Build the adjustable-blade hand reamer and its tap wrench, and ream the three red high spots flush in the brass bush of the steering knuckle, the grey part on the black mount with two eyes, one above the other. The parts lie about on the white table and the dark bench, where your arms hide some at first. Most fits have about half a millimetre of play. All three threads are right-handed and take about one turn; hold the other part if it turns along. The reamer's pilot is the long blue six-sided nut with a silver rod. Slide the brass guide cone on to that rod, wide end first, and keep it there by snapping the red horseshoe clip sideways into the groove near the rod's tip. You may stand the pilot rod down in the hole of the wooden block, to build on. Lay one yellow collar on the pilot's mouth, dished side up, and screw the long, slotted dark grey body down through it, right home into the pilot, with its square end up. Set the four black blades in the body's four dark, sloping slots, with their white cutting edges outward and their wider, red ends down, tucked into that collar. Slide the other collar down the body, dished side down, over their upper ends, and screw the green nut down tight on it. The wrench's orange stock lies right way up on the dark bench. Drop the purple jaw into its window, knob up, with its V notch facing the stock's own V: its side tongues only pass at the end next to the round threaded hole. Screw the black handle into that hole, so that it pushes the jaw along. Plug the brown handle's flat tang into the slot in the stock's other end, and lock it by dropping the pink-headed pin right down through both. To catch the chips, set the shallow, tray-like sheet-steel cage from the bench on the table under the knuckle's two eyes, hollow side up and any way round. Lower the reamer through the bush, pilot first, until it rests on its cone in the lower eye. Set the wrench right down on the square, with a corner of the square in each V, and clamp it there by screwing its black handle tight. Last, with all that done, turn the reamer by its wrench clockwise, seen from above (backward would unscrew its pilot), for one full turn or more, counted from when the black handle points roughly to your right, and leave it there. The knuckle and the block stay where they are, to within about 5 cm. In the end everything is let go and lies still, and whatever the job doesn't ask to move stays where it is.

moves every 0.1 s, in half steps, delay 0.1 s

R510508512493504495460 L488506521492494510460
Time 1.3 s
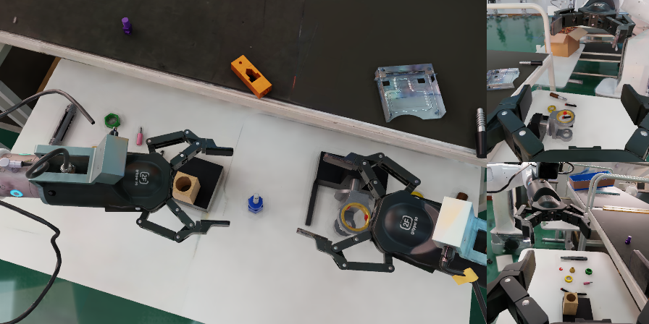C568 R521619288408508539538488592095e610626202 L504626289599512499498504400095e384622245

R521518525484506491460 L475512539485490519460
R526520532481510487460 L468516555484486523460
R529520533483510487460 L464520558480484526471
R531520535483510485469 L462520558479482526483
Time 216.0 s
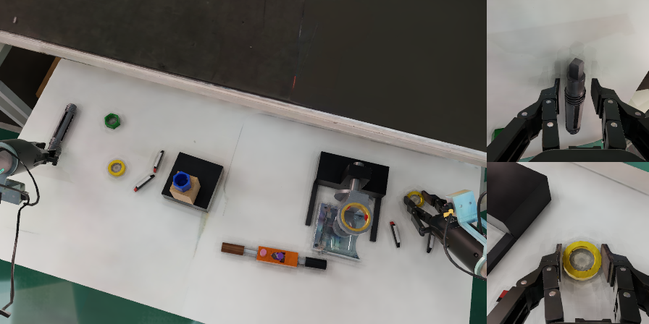C568 R607730317478565573596500529041e604633209 L378731347492588546405479525035e385605255

L503504504
hold
hold
hold
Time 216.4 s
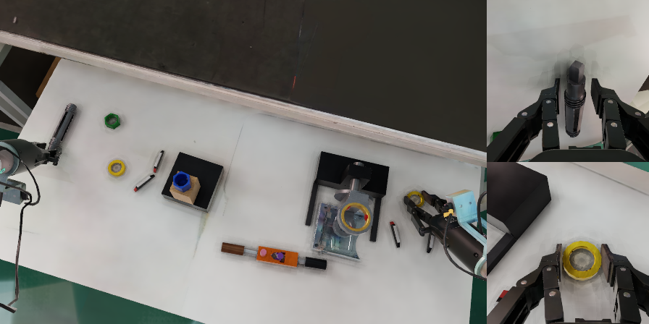C568 R607730317478565573596500529041e604633209 L378731347492589546405479525035e386606255

hold
L502500500502500500465
L502500500500500500465
L498502498500502502477
L498502498500500500479
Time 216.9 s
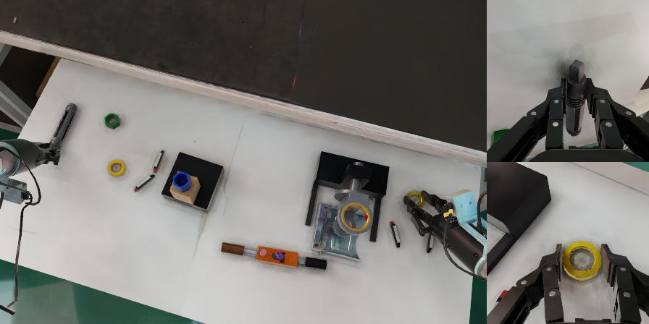C568 R607730317478565573596500529041e604633209 L379731347493588547405479525022e386606255

L500502498500500500479
L500502498500498500479
hold
hold
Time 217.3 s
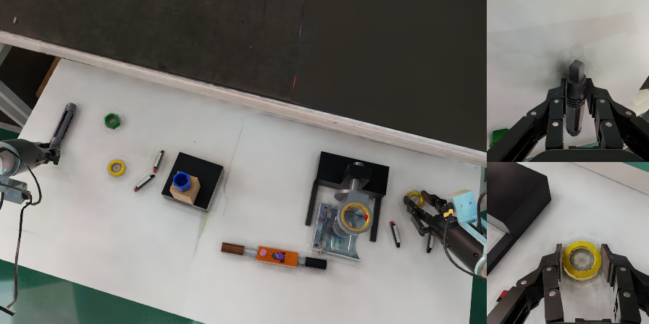C568 R607730317478565573596500529041e604633209 L379731348492588547405479524022e386606255

hold
hold
R498488500 L500500498500500500524
R498476498502500502490 L500500498500500500524
R499470496503502504490 L501494496500500500520
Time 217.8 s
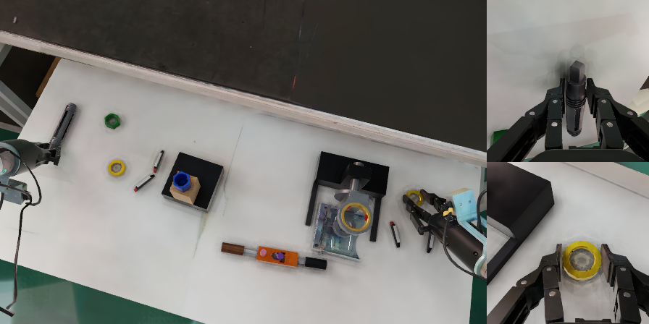C568 R605729318477565573595500530041e605632208 L379732347492588547405479525032e385605255

R499470494501504508490 L501486496500500500505
R487462496504502511490 L502472491500500500527
R483460495505504515490 L503460485500500500527
R473454497506504519490 L507454482501498496518
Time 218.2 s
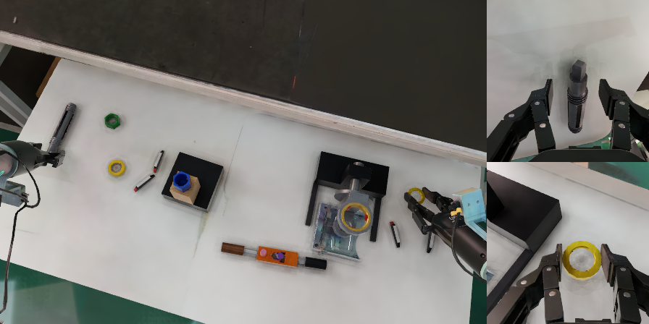C568 R603721317474561575596506528041e608629203 L380728345492589546405479524060e383603253

R473454495504504522490 L511456482500492490500
R471452495506504523490 L521462484498482480500
R469450498506504523490 L535466489499476472500
R467454496506502523490 L539468491498474470500
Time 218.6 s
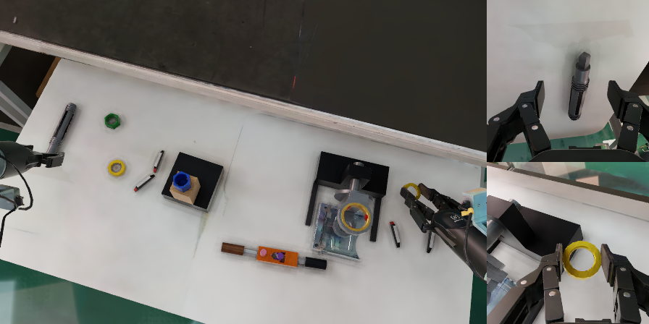C568 R596711317467553578594521526041e610628198 L383721340497590544402489516070e379597249

R467452496506502523490 L539468489496474470500
R469452496506504523490 L539468491497476472500
R467452496506502523490 L535468493497476472500
R467454496504502524490 L535468491497474472500
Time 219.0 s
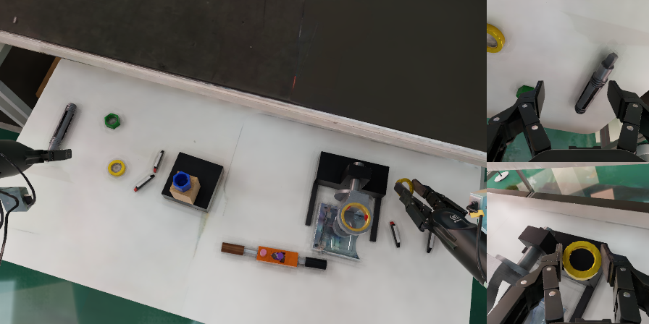C568 R589701316460543581590535526041e610628195 L391716337508590542400510499070e377596246

R467452496504502524490 L537466491494474471500
R460454495504500524490 L541466488494476471500
R458460496504500524490 L539466491494474471500
R453462497504500524490 L539466489494474471500
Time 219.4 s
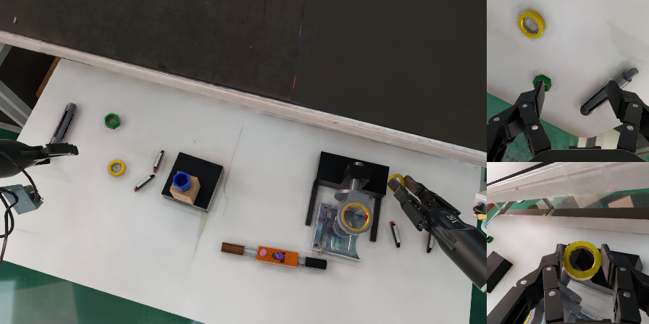C568 R582691316454533582583549527041e610629192 L399710334519589541407529479070e375594243

R448464496503500526490 L539464491494474471500
R446466496503498526490 L539466489492476471500
R444466496502498524490 L542466488492476471500
R442466497501496524490 L539466491491476471500
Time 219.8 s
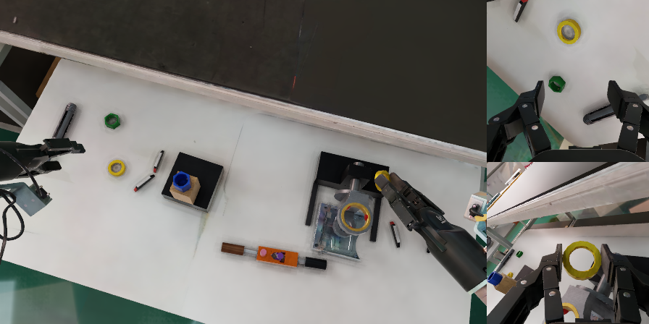C568 R571684315448523582573562529041e609632191 L408704330530587540420546461070e373594240

R446470496501496526490 L537466491491480473500
R447468498501498526490 L537464491491478471500
R442468497501498524490 L539464489491476471500
R444468496501496524490 L539466489489476472500
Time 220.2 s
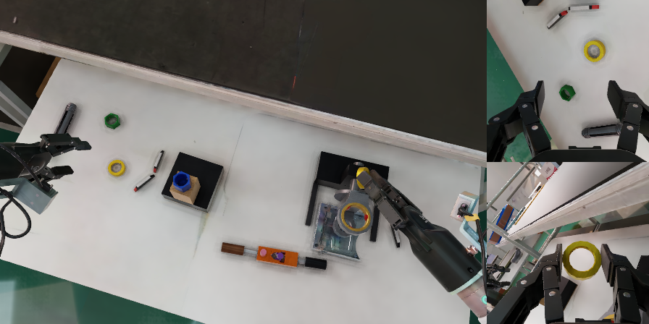C568 R560677314443513581560574531041e607635190 L416698327541582539439557445070e372593237

R446470496499496525490 L542466486488478470500
R444468496501496524490 L540464486486478470500
R444468496501494524490e478528502 L538464487486480470500
R444468496499494527490 L539464489487482472500
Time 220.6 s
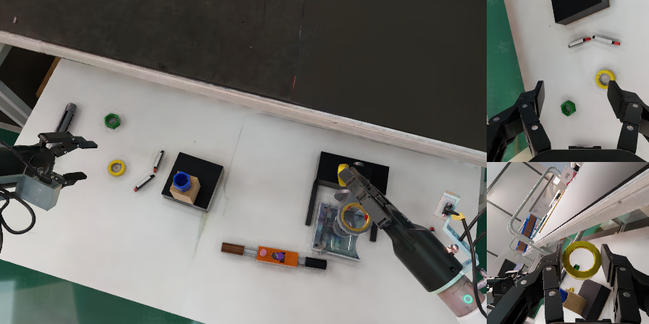C568 R549670313439503579545583532041e604638190 L425691324552576539461561431070e371593234

R444470496499496525490 L537468489485480472500
R444468496499494525490 L539466489485482472500
R447468498499494525490 L540466486484482470500
R447466498499494525490 L540464486482482471500
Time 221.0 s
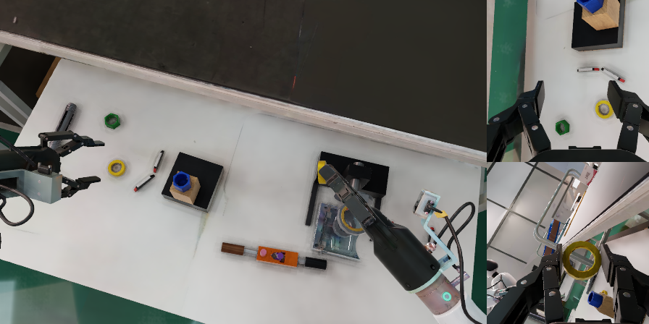C568 R538664312436492577529590533041e600643191 L434684321562569538484558420070e370593233

R444466496497494525490 L540464486482484471500
R444468496497494525490 L540464486482484469500
R446470496497494525490 L540466484480484469500
R446470496496494523490 L540466484478486472500
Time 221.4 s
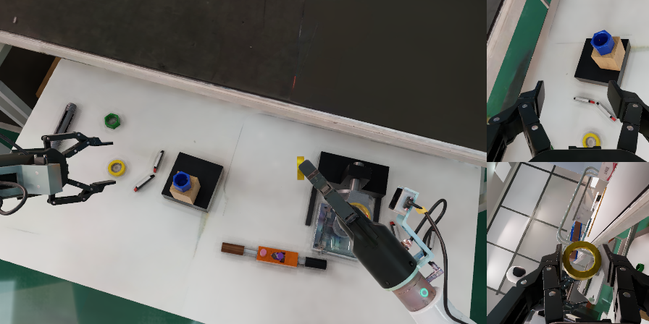C568 R527657311435483574511594532041e596647193 L443677317571560537506547412071e370594232

R446468496496492523490 L540464486478488472500
R449472497494492523490 L538466487478488472500
R447470498496494523490 L540468486478490472500
R447474498494494523490 L540468484478492472500
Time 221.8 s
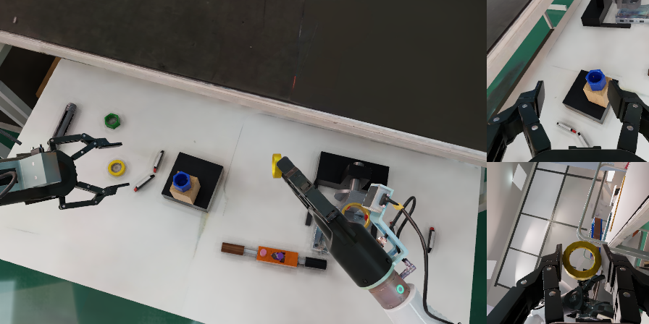C568 R517651310434474571494595529041e591651194 L451669314580550534522529407071e370595232

R444484496490492524490 L542466484476492472500
R447494498490494520490 L542466484474492472500
R446500496488494521490 L542464486476492472500
R444508496485492519490 L542466484474494472500
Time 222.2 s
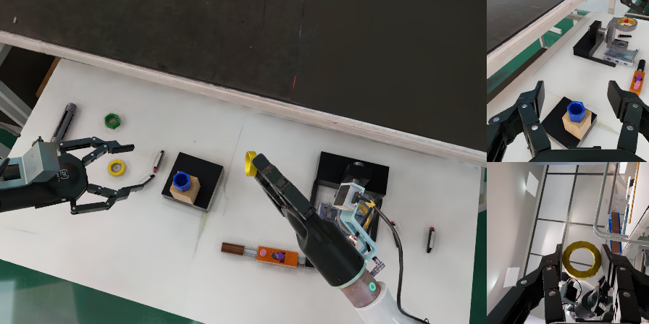C568 R506648310435469570478595523041e585655195 L460662311587539532532507405071e371597234

R444510496485492519490 L544466484474496470500
R447510498485494517490 L542466486476498472500e508526511
R451512499485496515490 L534472487477498478500
R467508498488498510490 L521480492487500486500
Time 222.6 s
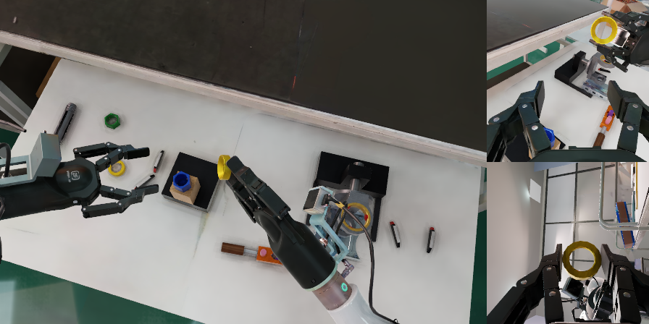C568 R495650309436468570466593511041e579658196 L468655307592526528533483407071e372600236

R477506498491498508490 L519482494489500486500
R484506499493498507490 L520480496487498486500
R484504501495498507490 L519482494488500488500
R486506501495498505490 L515486495490500492500
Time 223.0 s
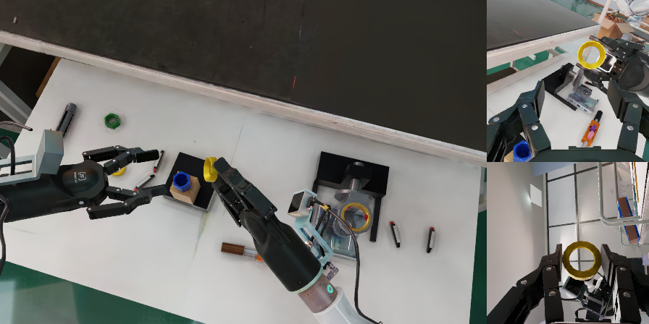C568 R490651308436469570461592505041e576659195 L473651305594520526531471409071e373603237

R488502500 L513490495492500491500
R494502501 L508492499495500495500
R492502501496500503490 L506494499495500495500
R488504500495500505490 L508490499495500493500
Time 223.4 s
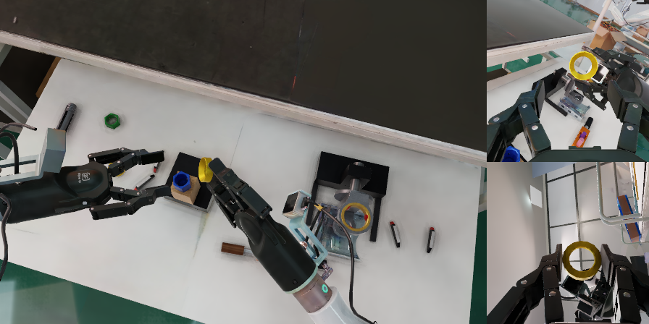C568 R488652308436469570459591503041e575660195 L475650304595517525529465411071e374604238

R486504499495498505490 L512490498493500493500
R488504500 L508492499495500495500
R496502501 L504496501
hold
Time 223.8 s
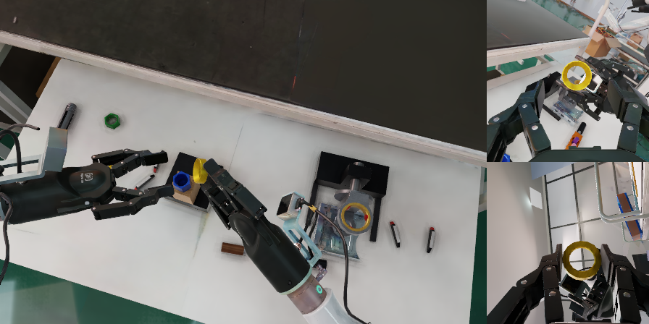C568 R486652308436469570457590501041e574660195 L476648304596514524528460412071e374605239

hold
hold
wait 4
L511500502500500500490
L523504502500498500490
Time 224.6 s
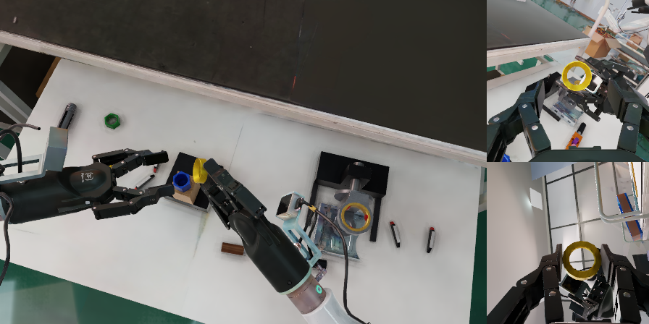C568 R486652308436469570457590500041e574660195 L477648304596514524528460413069e374605239

L529504503500498500493
L525506505
L518504507
L517500505
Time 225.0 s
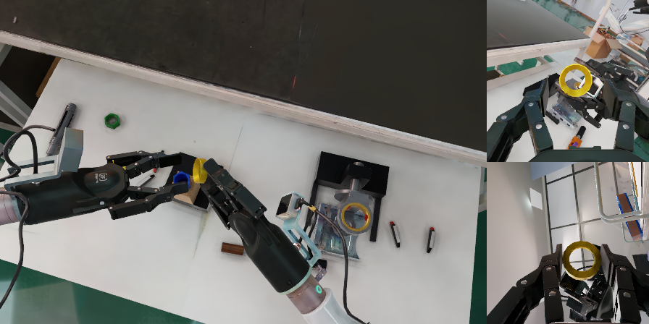C568 R486652308436469570457590500041e574660195 L482649304596514525528460413062e374605239

L515500505
L515500505
L513500506
L513498506
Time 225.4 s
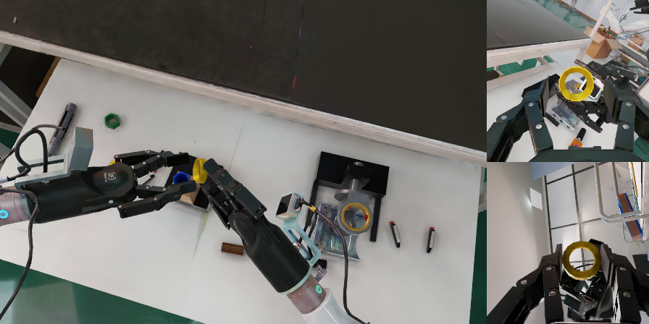C568 R486652308436469570457590500041e574660195 L485650305596514525528460413062e375605239

L513498506
L509498502
L504498501
L500498502502500500460
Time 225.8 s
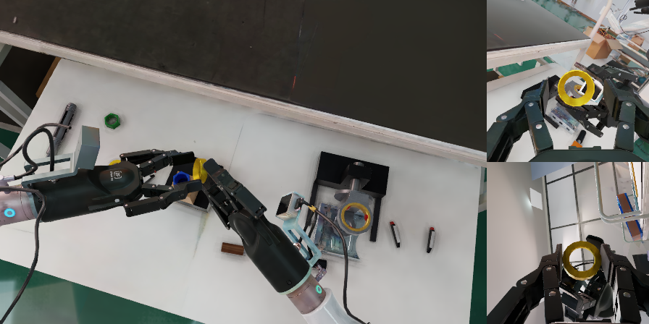C568 R486652308436469570457590500041e574660195 L487650305596514525528460413062e375606240

L500498502502500500460
L500500502500500500460
L500500502500500500460
L500500500500500500460
